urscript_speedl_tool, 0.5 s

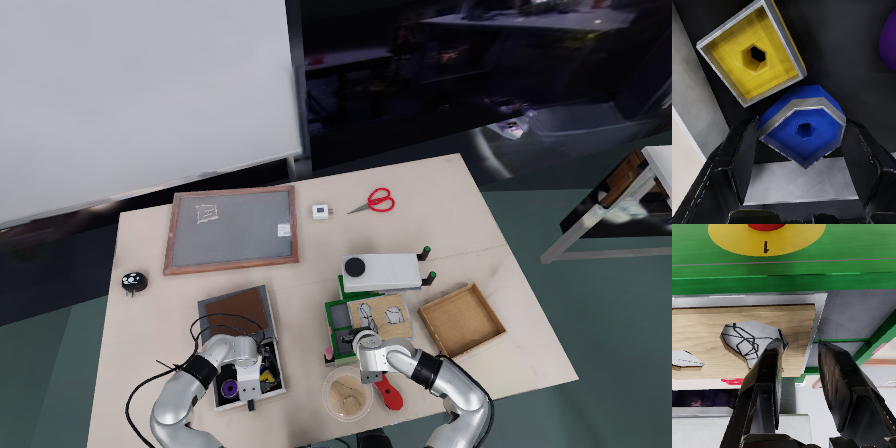R 61 970 250, -13 87 48, -98 -3 -20, 25. L -192 1037 191, 0 100 3, -99 0 -13, 52. Camera 1067, 1 87 50, 100 -1 0

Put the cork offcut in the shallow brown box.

speedl(in_tool([-0.001, 0.000, 0.000, 0.01, 0.01, 0.00]), a=5) # right
rq_move(255) # right
speedl(in_tool([-0.003, -0.001, 0.002, 0.00, -0.01, -0.01]), a=5) # left
rq_move(45) # left
